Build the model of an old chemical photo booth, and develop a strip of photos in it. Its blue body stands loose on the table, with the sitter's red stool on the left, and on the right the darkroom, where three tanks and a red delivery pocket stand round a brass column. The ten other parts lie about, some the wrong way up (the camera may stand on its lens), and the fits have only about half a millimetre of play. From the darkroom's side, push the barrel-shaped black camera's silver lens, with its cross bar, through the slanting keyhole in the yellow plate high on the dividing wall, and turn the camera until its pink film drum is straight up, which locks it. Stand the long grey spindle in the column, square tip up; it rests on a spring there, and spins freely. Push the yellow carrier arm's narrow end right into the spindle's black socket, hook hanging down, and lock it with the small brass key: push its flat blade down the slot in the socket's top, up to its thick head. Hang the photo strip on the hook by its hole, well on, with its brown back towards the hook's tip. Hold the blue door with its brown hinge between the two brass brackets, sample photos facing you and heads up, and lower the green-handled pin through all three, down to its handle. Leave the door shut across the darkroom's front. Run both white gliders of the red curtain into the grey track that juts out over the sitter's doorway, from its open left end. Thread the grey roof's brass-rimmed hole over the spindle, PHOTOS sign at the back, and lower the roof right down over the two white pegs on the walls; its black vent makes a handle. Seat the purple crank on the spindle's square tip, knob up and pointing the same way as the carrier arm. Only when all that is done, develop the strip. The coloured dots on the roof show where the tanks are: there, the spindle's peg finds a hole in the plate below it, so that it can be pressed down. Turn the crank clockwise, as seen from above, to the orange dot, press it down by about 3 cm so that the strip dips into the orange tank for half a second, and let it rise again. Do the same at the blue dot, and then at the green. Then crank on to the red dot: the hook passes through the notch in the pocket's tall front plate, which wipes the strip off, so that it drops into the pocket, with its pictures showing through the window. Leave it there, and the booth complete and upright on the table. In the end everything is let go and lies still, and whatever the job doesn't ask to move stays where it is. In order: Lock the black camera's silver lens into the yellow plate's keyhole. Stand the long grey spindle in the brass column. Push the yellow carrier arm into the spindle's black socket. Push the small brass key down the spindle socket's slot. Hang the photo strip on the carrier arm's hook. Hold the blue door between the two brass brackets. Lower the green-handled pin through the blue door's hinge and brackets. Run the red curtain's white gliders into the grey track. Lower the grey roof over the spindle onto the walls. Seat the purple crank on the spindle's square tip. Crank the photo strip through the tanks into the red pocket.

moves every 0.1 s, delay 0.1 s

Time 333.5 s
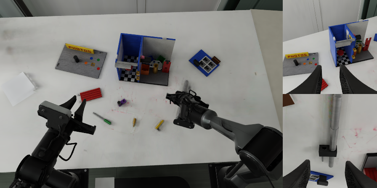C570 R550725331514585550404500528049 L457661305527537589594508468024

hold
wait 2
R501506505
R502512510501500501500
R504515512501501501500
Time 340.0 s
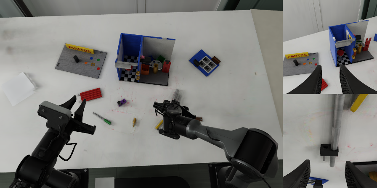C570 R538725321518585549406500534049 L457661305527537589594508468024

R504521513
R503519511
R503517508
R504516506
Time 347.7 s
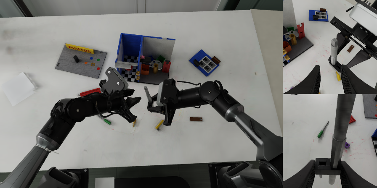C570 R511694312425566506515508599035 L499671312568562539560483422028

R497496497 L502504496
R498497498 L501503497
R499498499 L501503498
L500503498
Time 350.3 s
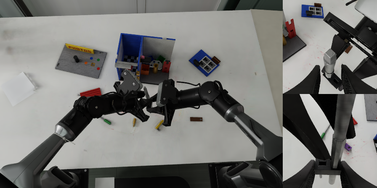C570 R510693311424564505514508599035 L508681314568564535558480421028

L501500503
L500499503
L500499503
L500499503
L500499503
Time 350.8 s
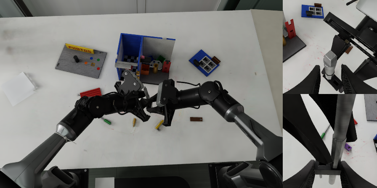C570 R510693311424564505514508599035 L509681314568564535559481421028

L500500502
hold
hold
hold
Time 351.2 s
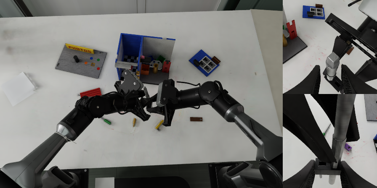C570 R510693311424564505514508599035 L509681315568564536559481422028

hold
L500500500500501500472
L500499500500501500472
L500499500500500500486
L500499500500500500490
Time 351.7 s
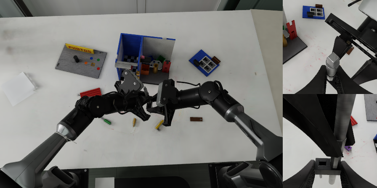C570 R510693311424564505514508599035 L509681315568563536559481421012

L500500500500500500490
L500500500500500500490
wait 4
R500500500500500500514
R500500500500501500511
R500500500500501500509
hold
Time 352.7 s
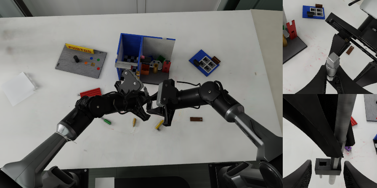C570 R510693311423564505514508599045 L509681315568564536559481421012

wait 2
R503500500
R506497500
R508496499499500499500
R509496498
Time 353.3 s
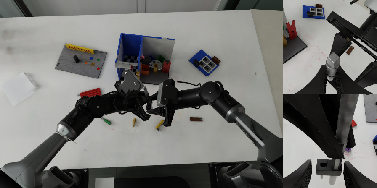C570 R510692311423564506514508599045 L509681315568564536559481421012

R512495497
R515492497
R518490501501500498500
R520489504501501498500
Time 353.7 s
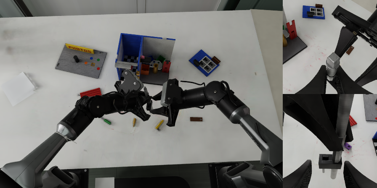C570 R514689310423564505514509599045 L509681315568564536559481421012

R522494506502507495500
R523499506502512493500
R530499504502517491500
R537499503501521491500
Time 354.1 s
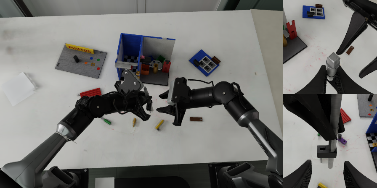C570 R520686311426567511522507597045 L509681315568564536559481421012

R541495503502523492500 L504498510501500502490
R543492504504525493500 L507497519502501504490
R540492505505523495500 L511496531503500505490
R536492506505522497500 L513496537503500505490
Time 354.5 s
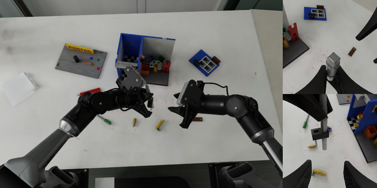C570 R531684311436571530544502590045 L510680319567564537559483421012

R530494506505518498500 L512497535502500504490
R528493506505517499500 L511499537502499504490
R528492506506517500500 L510501539503499504490
R527492506506516500500 L510501540503498504490
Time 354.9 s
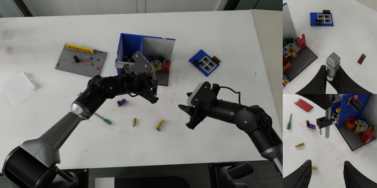C570 R540681311444570545561498579045 L515680331564566538559488421012

R527490505507517501500 L509504542503498504490
R527489504508517501500 L508505542503497504490
R526489504508516501500 L506506538503498504490
R528486504509517503500 L505507537502498504490
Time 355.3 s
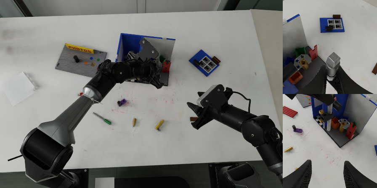C570 R547677312451565558574495567045 L518682344561568541561493421012

R530484503511519505500 L504507536502498504490
R532481502512520507500 L503506536503497505490
R531481502513519506500 L502505533503497505490
R524486502510514504500 L501503524502498503490
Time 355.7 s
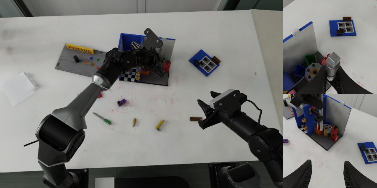C570 R556672311459556572586495551045 L520685356557570544563498423012

R520487501509511504500 L500502520502498501490
R517488500508509504500 L500501517
R515488500508508504500 L501501517503498500490
R514489500507508504500 L501500515503498499490
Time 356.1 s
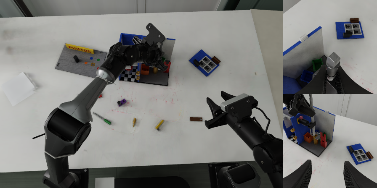C570 R561669311465547581591497541045 L521687362555570546564499423012

R511491501506506502500 L499498511503498499490
R509494502505505501500 L498499509502498500490
R508495501505504501500 L497500507
R507494500505504501500 L497502506
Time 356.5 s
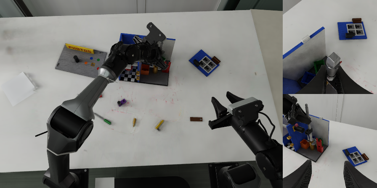C570 R564666310468542585594500535045 L521688363554570546565500424012

R507493500505503501500 L496504506502499500490
R507493500504503501500 L495505505
R505495501504502500500 L496504505
R503497502503501499500 L497501504
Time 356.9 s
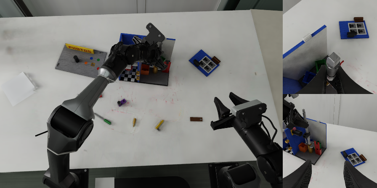C570 R566665309470538587595501532045 L521690364554570547565501424012

R502498503 L498499504
R502498503 L498499504
R502497503 L498498504
R502498502 L499498503
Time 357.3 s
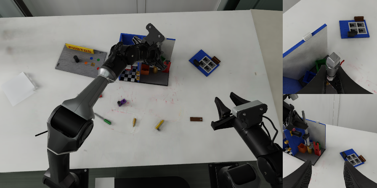C570 R566664309470537588595500532045 L520690364554570547565501424012

R501499502 L499499503
L499499502
hold
hold
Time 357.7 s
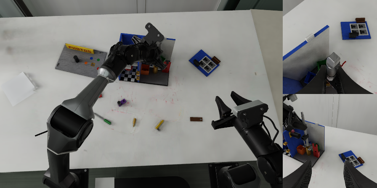C570 R566664310471536589595500531045 L520690365554569548566501424012

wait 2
L500501500
L499503501
L499505501
L498505501
L498506501
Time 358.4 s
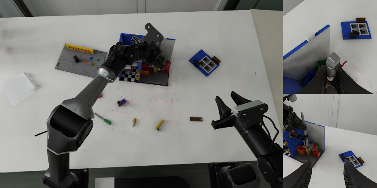C570 R566664310471536589595500531045 L520691365554569548566501424012

L498506501
L498505501
L499503500
hold
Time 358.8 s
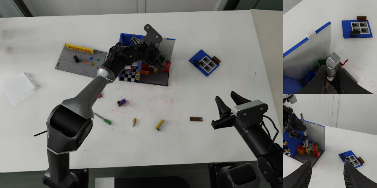C570 R566664310471536589595500531045 L519692365554569548566501424012

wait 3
L500500501
L500500502
L501501501
L501502501
L501502501
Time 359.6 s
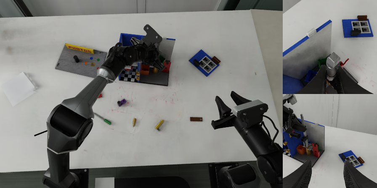C570 R566664310471536589595500531045 L519693365554570548566501425012

L501503500
L501504500
L501505500
L501504500
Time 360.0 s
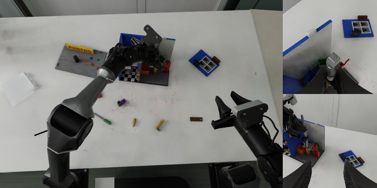C570 R566664310471536589595500531045 L519694366554569548566501425012

L500503500
hold
hold
hold
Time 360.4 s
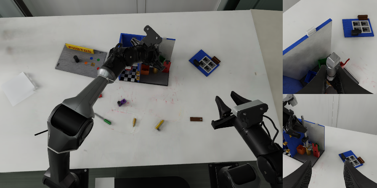C570 R566664310471536589595500531045 L519694366554569548566501424012

L501503501
L501504501
L501506501
L501506501
L501507500
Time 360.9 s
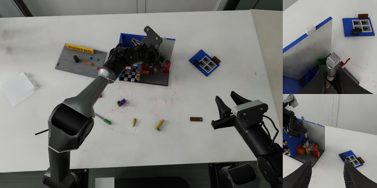C570 R566664310471536589595500531045 L519696366554570548566501424012

L500507500
L500505500
L501502500
hold
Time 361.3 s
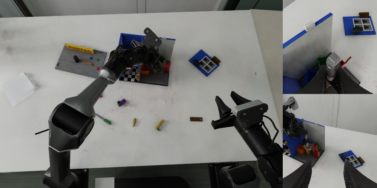C570 R566664310471536589595500531045 L519698366554569548566501425012

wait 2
L500500500500501501514
L500500500500501501510
L501500500500500500507
hold
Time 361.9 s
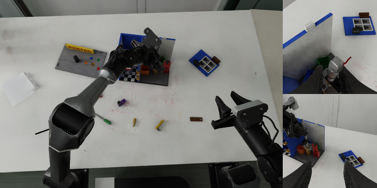C570 R566664310471536589595500531045 L519698366554569548566501425022

hold
hold
R495504502496500504500 L498497498
R491508505493501508500 L496494495
R485515508488501512500 L493491493
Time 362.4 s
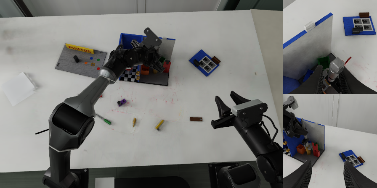C570 R566665310471538588595502531045 L519698366554569548566501425022

R481518510485502515500 L491489491
R480519510484503514494 L488488490
R478518509484504515494 L487488489
R478518508483504514494 L484486489499499501500
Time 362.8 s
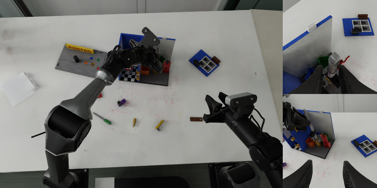C570 R560673313466550580594521526041 L517694364554569549566501425022

R477520508483505513500 L482484489500498501500
R477521506483505512495 L477477486501496501500
R477522504482506512500 L473473484502495500500
R483514503488504508500 L477477486501495500500
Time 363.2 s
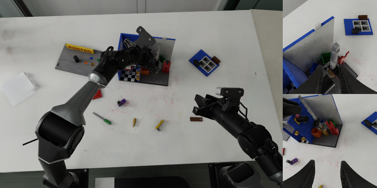C570 R552681315464561570591538514035 L512688361553568551568503426022

R484512502489504507500 L476478484501495500500
R484514501488505507500 L474478481501495500500
R483515501488506507500 L472477479501495500500
R482517499487506507493 L470476477502494499500
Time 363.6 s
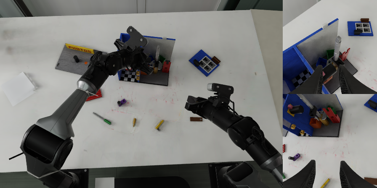C570 R547689315463569562589545503034 L505679356550566556572505430022

R482517498487506507493 L469477475502494499500
R483516499488506505500 L469479475502494499500
R482517498487507505500 L468480475503493499500
R482519496487508505500 L468482473503493499500
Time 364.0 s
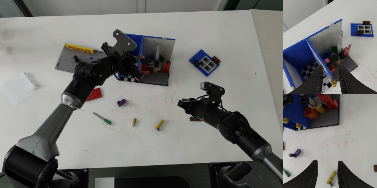C570 R542696314464577553587549489027 L496670348548563562576506435022

R483519496487507504500 L468483473503493499500
R484520495487508503500 L468484473504492499500
R484520494487508503500 L467486472504492498500
R484520493487508503500 L467488472504492498500
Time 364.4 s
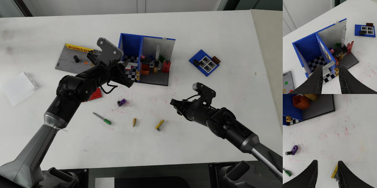C570 R537704312466583544583548473027 L487664339544559568580508441022

R485521492487509502500 L467490472504492498500
R484522491487509501500 L467491471505492498500
R484521490488509501500 L468492472505492498500
R486522489488510500500 L467496471506491498500
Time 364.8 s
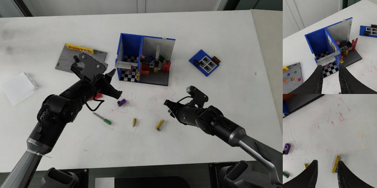C570 R533712309469589534579544458027 L477659329539554574585509448022

R487522489488510499500 L467498470506491497500
R488521489489509499500 L467500470506491497500
R490517491491507498500 L470502472506492497500
R492513492494505498500 L474505475505492497500
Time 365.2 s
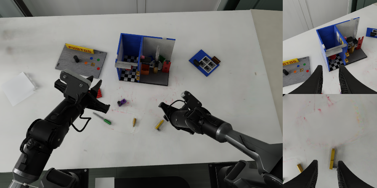C570 R529720306474593525575536444027 L467658318534548581590510457022

R494509493495504498500 L477506479504493497500
R496507494496502498500 L481506483504494498500
R497504497 L486505487503496498500
R498501498 L489505490502497498500
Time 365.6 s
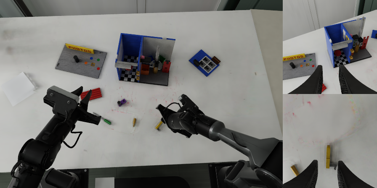C570 R528724303476595521573531439027 L460659311529543585593510463022

R498499499 L491504491502498498500
R498498499 L493505492502498498500
R498498499 L495505492
R499497499 L495504493502498498500
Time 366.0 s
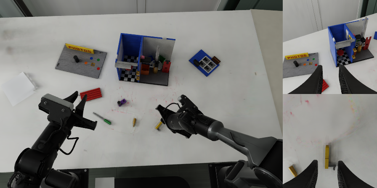C570 R527725303477595520573531438027 L458659307528540587594510466022

R500498500 L494504493502498498500
L494505493
L497504496
L498503498
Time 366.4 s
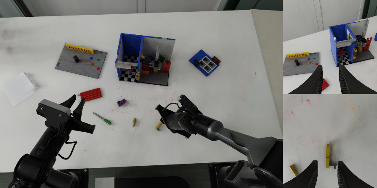C570 R527724303477595520573530439027 L456660305527538589594509468022

L499503499
L500503499
L500503499
L500502499
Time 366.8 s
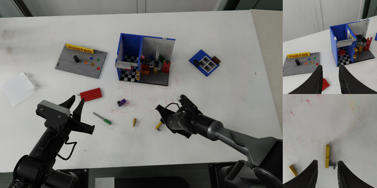C570 R527724303477595520573530439027 L456660305527538589594509468022

hold
hold
hold
R497506502500501501500
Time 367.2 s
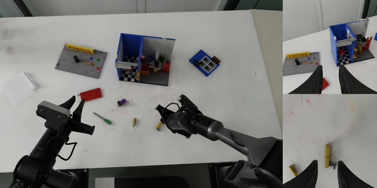C570 R527724303477595520573530439027 L456661305527538589594509468022

R495513504
R494519505
R493521505500502501500
R495518504
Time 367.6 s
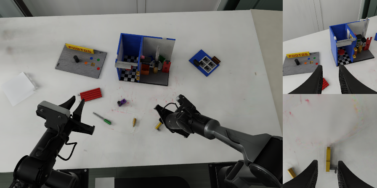C570 R526728304477595520573530439027 L456661305527538589594508468022

R497516502
R498514501
R499514501
R499513501
